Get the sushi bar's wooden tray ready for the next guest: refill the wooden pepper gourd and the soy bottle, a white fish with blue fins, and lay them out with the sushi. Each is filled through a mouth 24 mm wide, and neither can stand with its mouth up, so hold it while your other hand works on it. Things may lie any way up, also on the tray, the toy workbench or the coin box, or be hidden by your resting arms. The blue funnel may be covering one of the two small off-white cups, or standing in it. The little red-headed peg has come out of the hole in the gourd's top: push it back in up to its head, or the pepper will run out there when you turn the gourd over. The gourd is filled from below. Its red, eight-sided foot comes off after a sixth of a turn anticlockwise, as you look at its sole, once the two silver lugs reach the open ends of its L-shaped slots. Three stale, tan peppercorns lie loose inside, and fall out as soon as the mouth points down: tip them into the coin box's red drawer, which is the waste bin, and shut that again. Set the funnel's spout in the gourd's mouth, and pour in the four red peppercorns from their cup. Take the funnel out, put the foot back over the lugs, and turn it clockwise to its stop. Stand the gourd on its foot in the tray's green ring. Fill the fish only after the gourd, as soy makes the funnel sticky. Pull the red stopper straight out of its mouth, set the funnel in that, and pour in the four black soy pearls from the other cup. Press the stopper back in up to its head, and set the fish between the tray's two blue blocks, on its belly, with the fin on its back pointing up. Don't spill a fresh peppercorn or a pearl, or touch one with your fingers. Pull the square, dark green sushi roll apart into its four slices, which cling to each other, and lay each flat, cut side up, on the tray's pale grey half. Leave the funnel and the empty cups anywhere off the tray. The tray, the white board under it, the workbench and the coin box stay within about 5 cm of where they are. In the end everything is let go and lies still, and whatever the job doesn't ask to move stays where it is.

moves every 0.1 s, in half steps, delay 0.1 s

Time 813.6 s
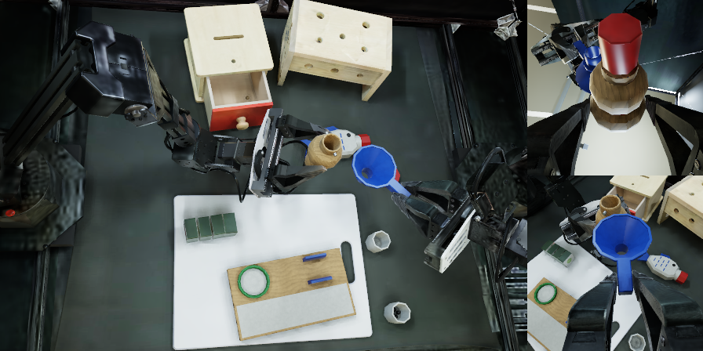C569 R575655298435546560569504572014 L553659321581442490517507598052

R536566469502514498490
R536566471502514498490
R538568469502512498490
R538566471502512498490
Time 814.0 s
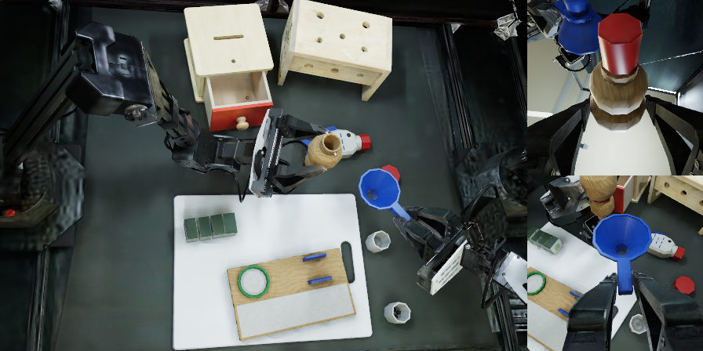C569 R581668293441547566576504565014 L553659321581442490517507598052

R538566471502512500490
R542568473504512498490
R542566475504510498490
R542566475502508498490
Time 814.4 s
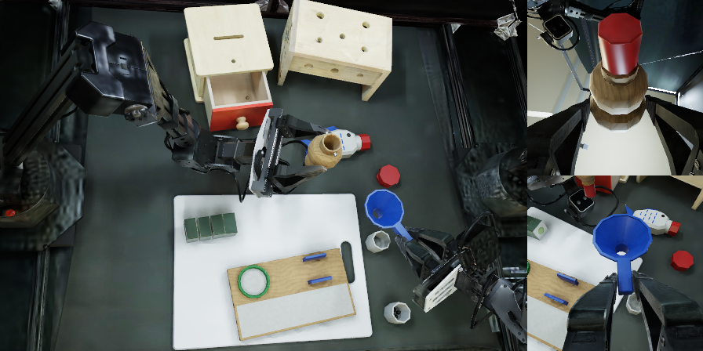C569 R587680287447547570581504559014 L553659321581442490517507598052

R542568475502510500490
R542566475502510500490
R529542482
R527534486502502498490
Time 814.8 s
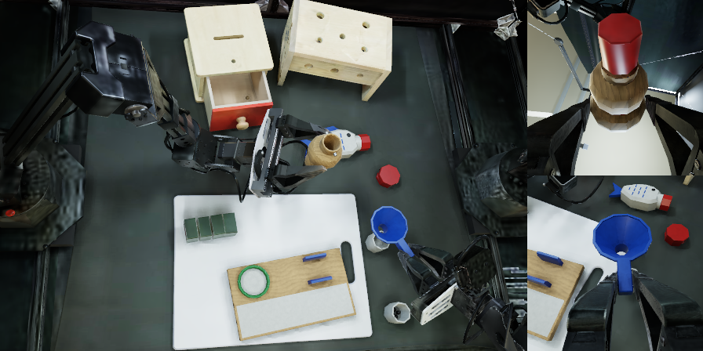C569 R593691283451547574584503553014 L553659321581442490517507598052

R525532488500504500490
R523528490
R515516493
R508504497
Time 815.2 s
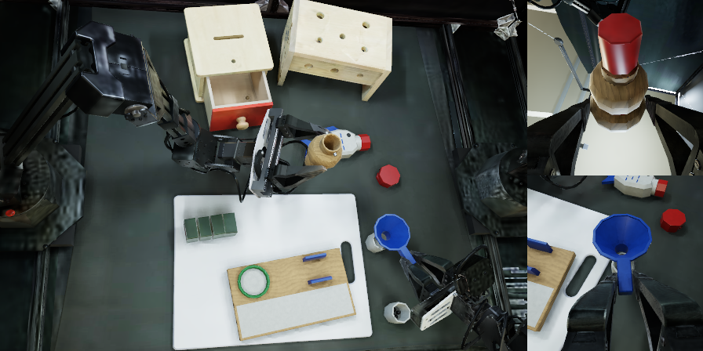C569 R596697282453547575586503551014 L553659321581442490517507598052

R506500498
R506500498
R506510498
R506518498
R504516498
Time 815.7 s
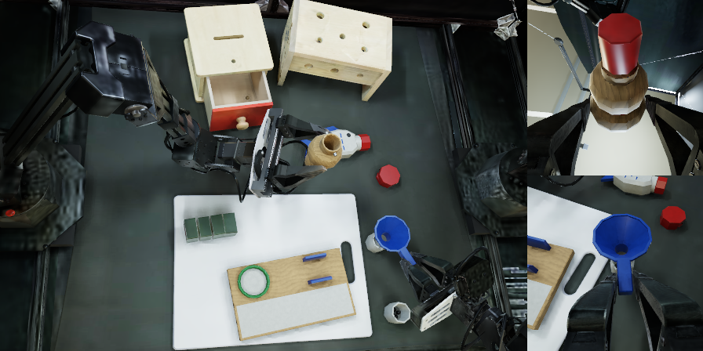C569 R597698281453547575586503551014 L553659321581442490517507598052

R504516500
R504516500
R504516500
R504516500
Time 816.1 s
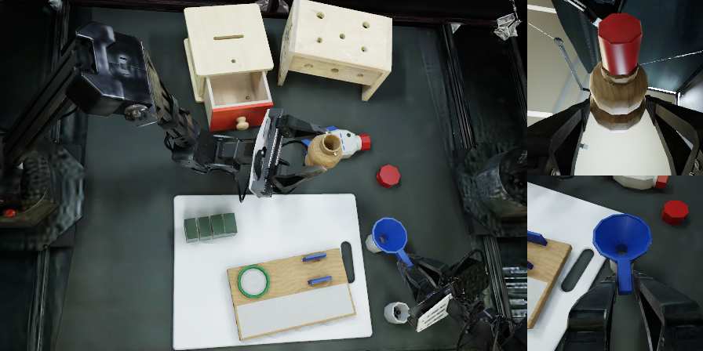C569 R597701281453547575586503551014 L553659321581442490517507598052

R502516500
R502516500
R502512500
R504508500
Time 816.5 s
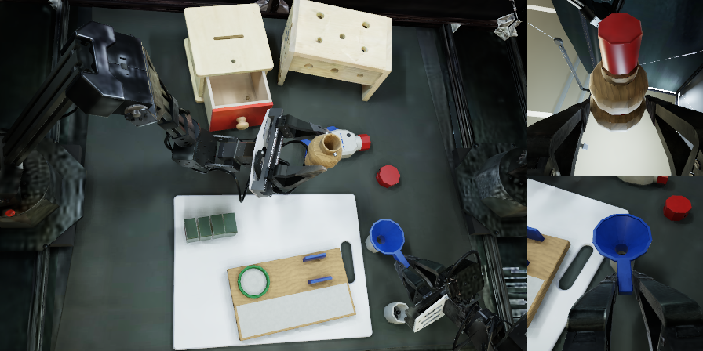C569 R597704281453547575586503551014 L553659321581442490517507598052

R504506500
R504504500
R504506500
R502504500
R502502502
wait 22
R500502500500502500527
R500502500500502500527
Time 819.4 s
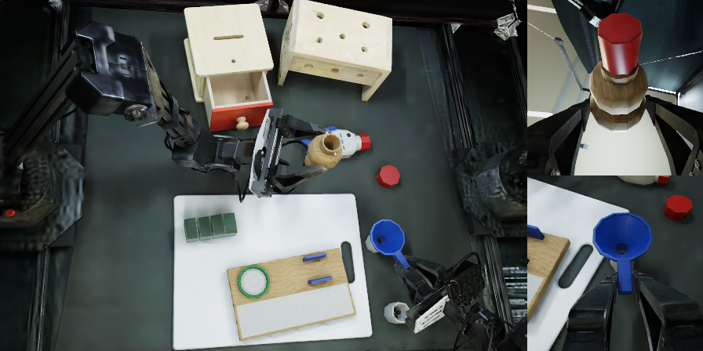C569 R597704281453546575585503552017 L553659321581442490517507598052

R500498502502502500521
R498496500
R498496500
R498494500
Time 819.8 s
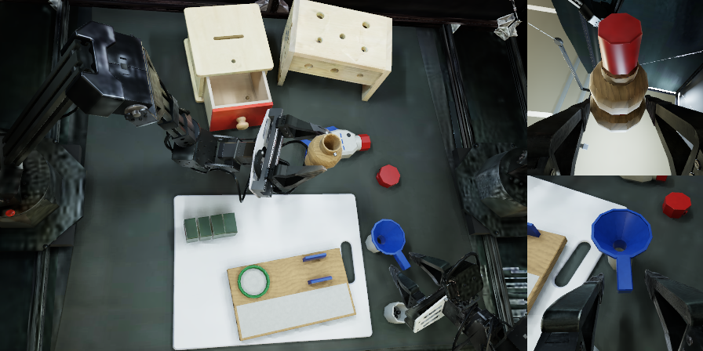C569 R598705281453547575586502552040 L553659321581442490517507598052

R496496500
R507486481
R517476463
R526470454
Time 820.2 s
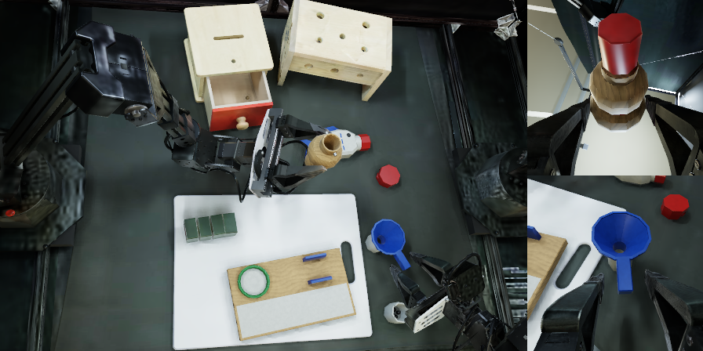C569 R598704280454546576586503550040 L553659321581442490517507598052

R530466446
R510466477496488500500
R489466509492480501500
R469458538485470507500
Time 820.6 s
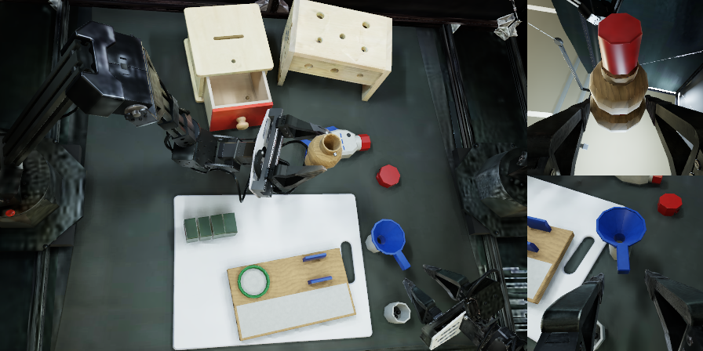C569 R601699275452546574585503553040 L553659321581442490517507598052

R458452553483462511500
R456452555481460513522
R458454553481458513522
R462458547481458515513
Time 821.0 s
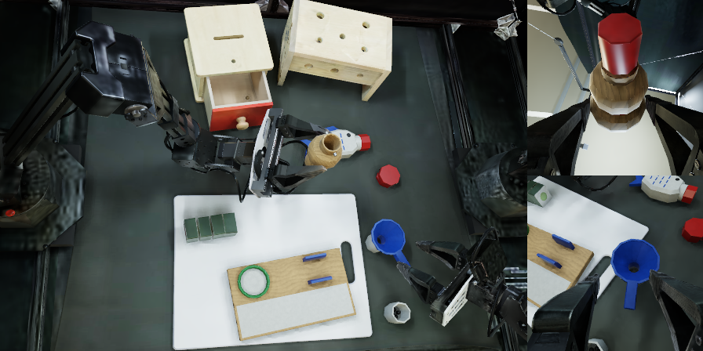C569 R594691284435549557571515569055 L553659321581442490517507598052

R465460541481460517500
R469464538483460519500
R469464536483460519500
R473466534482460521500
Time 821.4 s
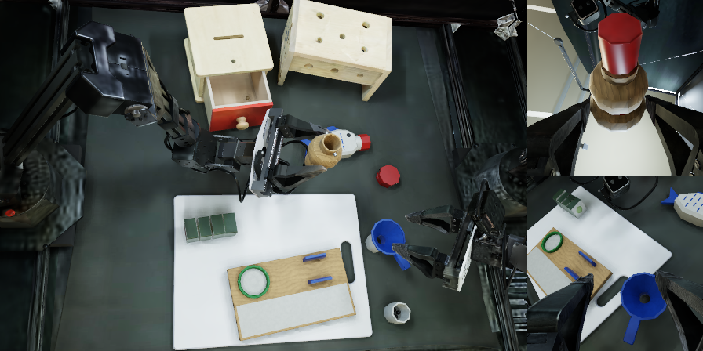C569 R588684291419547534551531580062 L553659321581442490517507598052

R475468534484460521500
R479470533486460521500
R481474533488460521500
R492484529495460512500
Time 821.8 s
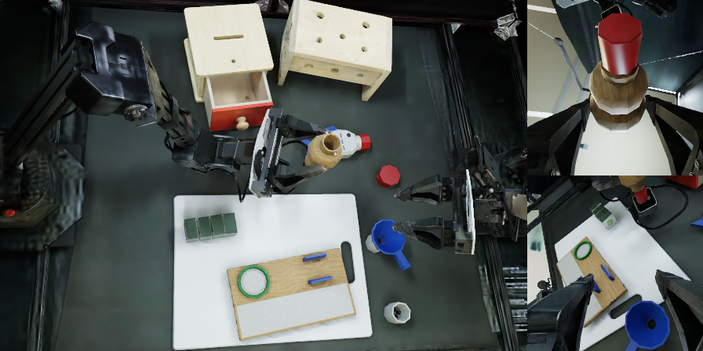C569 R583677298408537509527546585062 L553659321581442490517507598052

R500494530502462504500
R510512529507466490500
R516524529512468479500
R524540528511474465500
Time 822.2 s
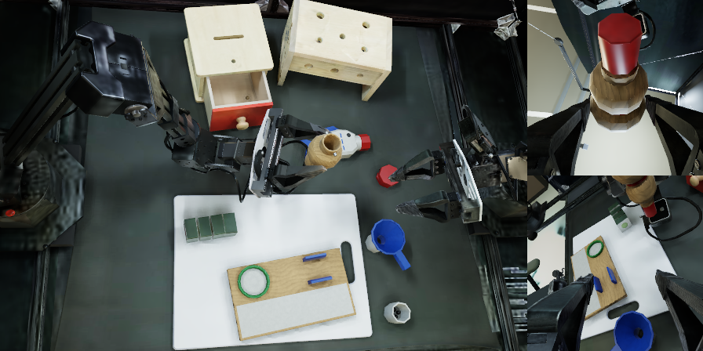C569 R582675306407536489508548588062 L553659321581442490517507598052

R524538524509480465500
R517528515510488471500
R517528515512490469500
R518532521513490461500
